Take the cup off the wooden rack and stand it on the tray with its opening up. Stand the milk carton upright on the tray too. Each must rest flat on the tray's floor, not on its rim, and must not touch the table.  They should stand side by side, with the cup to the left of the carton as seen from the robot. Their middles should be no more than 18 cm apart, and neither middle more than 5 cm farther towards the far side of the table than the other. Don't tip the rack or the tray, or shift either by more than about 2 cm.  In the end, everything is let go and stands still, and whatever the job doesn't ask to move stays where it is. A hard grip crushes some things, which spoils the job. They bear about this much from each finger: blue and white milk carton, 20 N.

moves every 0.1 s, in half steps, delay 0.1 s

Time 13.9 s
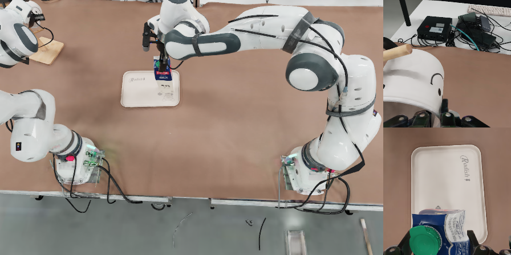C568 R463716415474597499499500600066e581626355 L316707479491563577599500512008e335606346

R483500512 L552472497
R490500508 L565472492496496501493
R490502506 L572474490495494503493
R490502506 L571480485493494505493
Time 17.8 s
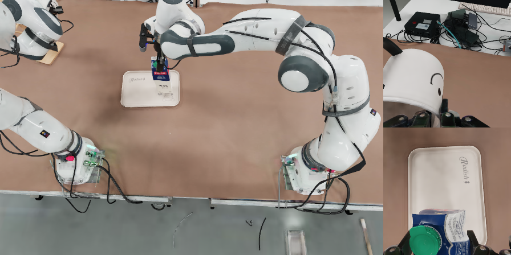C568 R460720416475597499499501600066e578630356 L343699477490568573599498516008e360599342

R476532507 L508498494493498496493e543498489
R478514507 L495494497494496499493e546498486
R480504508 L490494500491496502493e550498487
R480502508 L487496503491496504493e546500488
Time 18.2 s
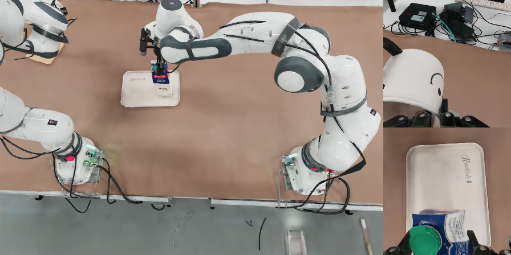C568 R460725416475597498499502600066e576632357 L347700475492571570598494517008e365599341

R480512508 L502504490482490500493e563500475
R482514508503498503520 L527516469469484493493e590502457
R484516509502500502520 L552526442456478488493e606506442
R488514509502500500519 L572536410444472485493e619508429
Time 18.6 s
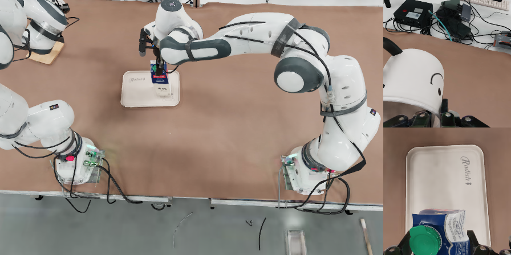C568 R459725416475597499499501600072e576633357 L351700479496574567598490517008e370599341

R490510508500500500507 L579538387435470487493e621512427
R492498508 L576530384436468492493
R494488509 L564518398444470495493
R503462507 L559514413450472495493
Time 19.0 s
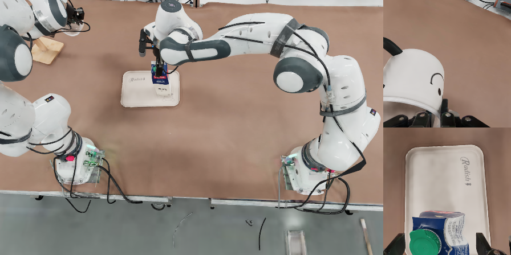C568 R458726416474597499499500600085e576633357 L370708467503591540593483531008e381600336

R513436505 L555518422450472493493
R534406502 L556520427450472493493
R553382500 L557522431449472490493
R590386500 L562526434449474490493
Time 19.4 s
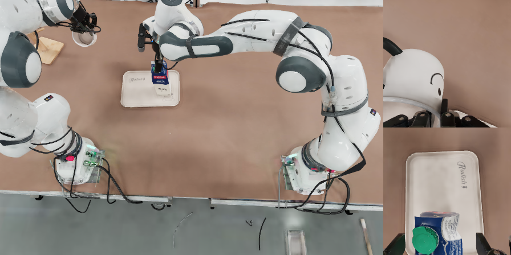C568 R459717417473596501499499600085e578630356 L385711455510598515587484546008e385601334

R620404495 L568530437447474488493
R656430488494498499500 L573534439448474484493
R683450482494496499500 L577536440447476482493
R698458479494496499500 L580542438449476482493e385504591
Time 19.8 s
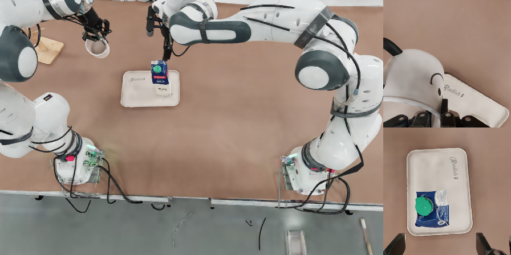C568 R473701421474597502501498600085e588619352 L401715444519598492580489559008e381601340

R702458476496496499500 L584548439448478484493
R692458476 L586558438452480485493
R682460474 L586570436454482487493
R656466474497496503500 L580582438461486491493
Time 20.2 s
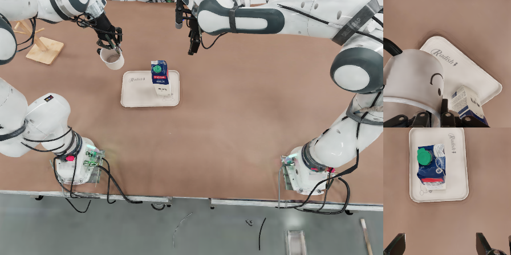C568 R500694422476597502500499600085e603607342 L417720434533590472572495569008e368602351

R633472475495496503500 L573592443466488494493
R596482475495496503500 L560598454477490501493
R567488476495496503500 L547602457483494504493
R536496477495496503500 L529594463490496508493
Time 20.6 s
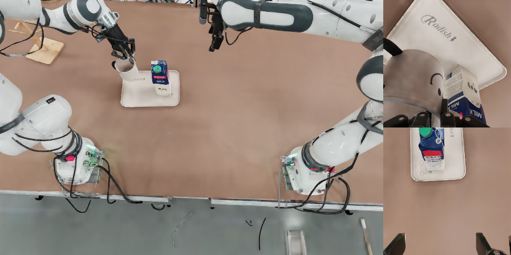C568 R519689422476597502501498600085e613601332 L431729427543582461568500574008e357607364

R517500477495494505500 L518586467493498511493
R509502479495494505500 L501568476497500512493
R506500483495494505500 L492554480499502514493
R505498485495496505500 L483540486501502515493
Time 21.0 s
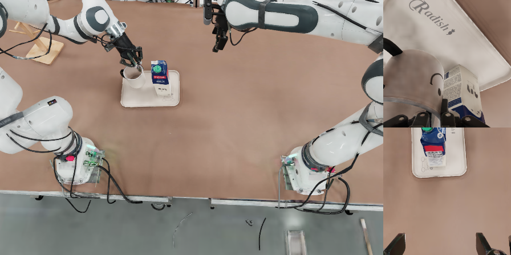C568 R521689421476597502501498600085e615600330 L437738423545579458567501575008e353612373

R505498487495496505500 L478534489503502515493
R507498487 L477528491503502515493
R508498492 L476528488502502517493
R506498493 L476528488502502517493
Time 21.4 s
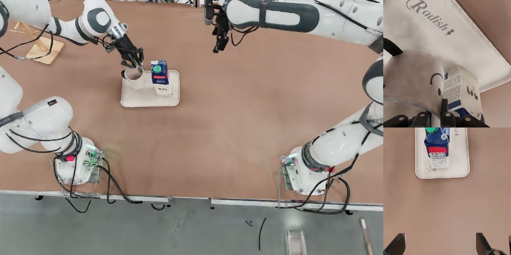C568 R521689420474597500499500600085e615600330 L438739423545578458567501575008e353613374

R503498497 L476528488503502515493
L480524489501502513493
L486516491500502508493
L489508493
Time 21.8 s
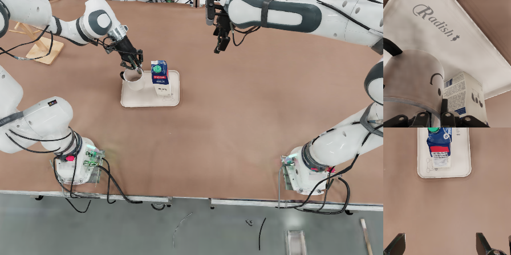C568 R522689419474597500499500600085e616600329 L436742422541581458567504574008e353613374

L494502499
hold
hold
hold
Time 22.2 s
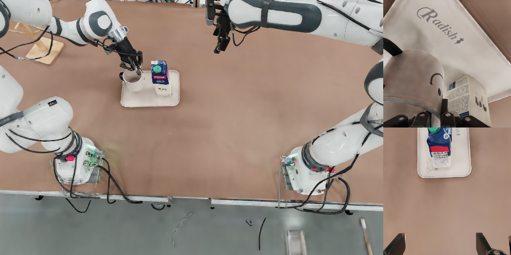C568 R522689419474597500499500600085e616600329 L435743422540581458567505574008e354613374

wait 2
L500506500
L500512500
L500532500
L502550498
L507558497
L511558496
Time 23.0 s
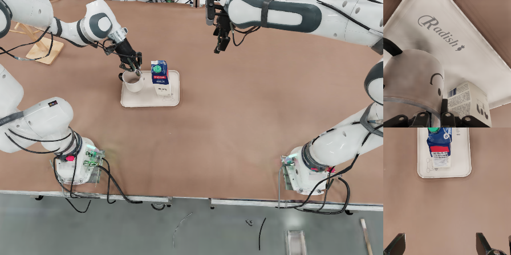C568 R522689419474597500499500600085e616600329 L434747422538583459567505574008e354614375

L513546497
L513536497
L512524501497498497528
L510514502498498498528
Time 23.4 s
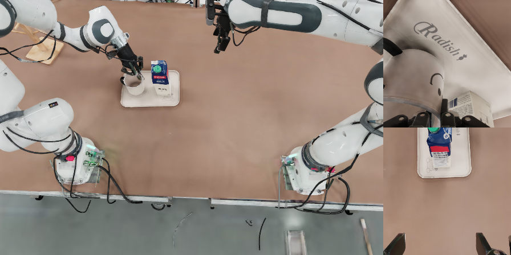C568 R522689419474597500499500600085e616600329 L434753421539582458567506574008e353618380

L510508502498498498528
L510508500498500498517
L510508500498500498505
L508508500
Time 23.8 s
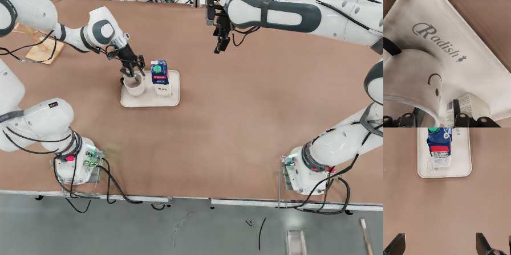C568 R522689419474597499499500600085e615600329 L434754422539582459567506574036e353618380

L505498505
L498488510
L486462524
L474436533
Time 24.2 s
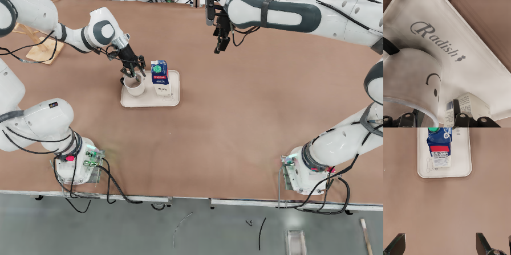C568 R522689419474597499499500600085e615600329 L435754422539582459567505574036e352619381

L451398542
L434368548
L416346543
L410336533
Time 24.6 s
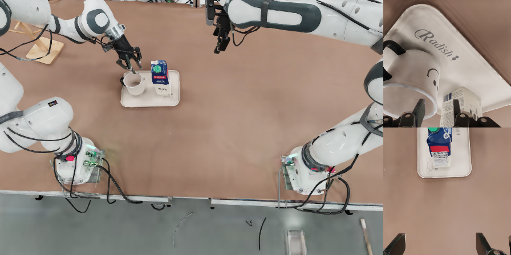C568 R522689419474597499499500600085e615600329 L429744429540581458566506575036e351616377

L421350515e551426393
L434368503e557436402
L456402494
L473426492
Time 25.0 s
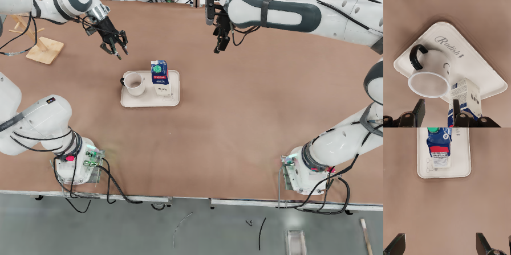C568 R522689419474597499499500600085e615600329 L417725435539582458566507575036e353609367

L488452489
L499468487500502492500
L503474488500502492500
L503476488500500492500
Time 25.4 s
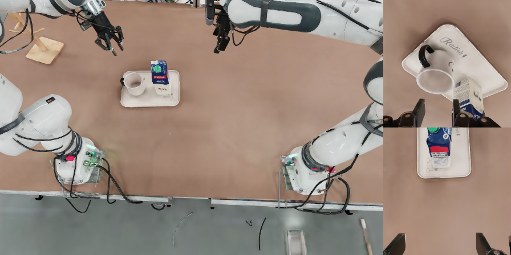C568 R522689419474597499499500600085e615600329 L414720435537583459566508574036e356606362

L503476488500500492500
L503476488500500492500
L500480490499502494500
L497486493
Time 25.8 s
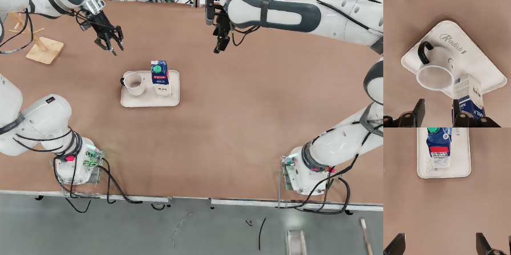C568 R522689419474597499499500600085e615600329 L415718434539582458567506574036e356606362

L499492494
L501498496
L503502497
L501504496
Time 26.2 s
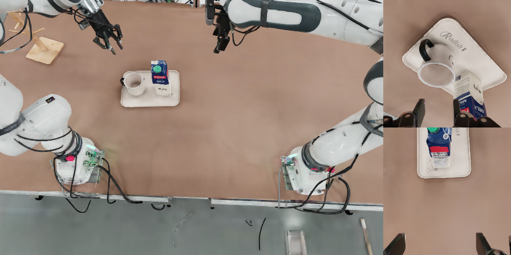C568 R522689419474597499499500600085e615600329 L414716434539582458567505574036e358605360

L502506498
L502504498
hold
hold
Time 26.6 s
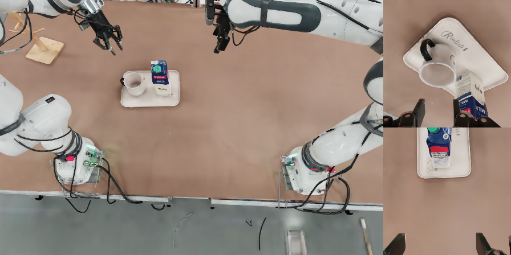C568 R522689419474597499499500600085e615600329 L414717433539582458567506574036e358605360

L501502504
L501502504
L501502504
L501502504
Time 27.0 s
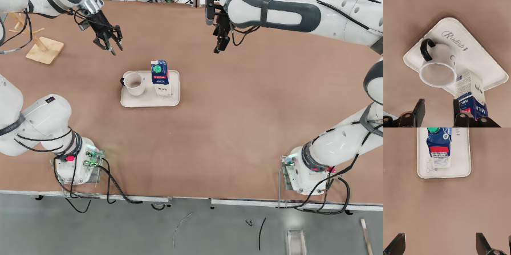C568 R522689419474597499499500600085e615600329 L414717433539582458567506574036e358605360

L501502504
L502500502
L502500502
hold
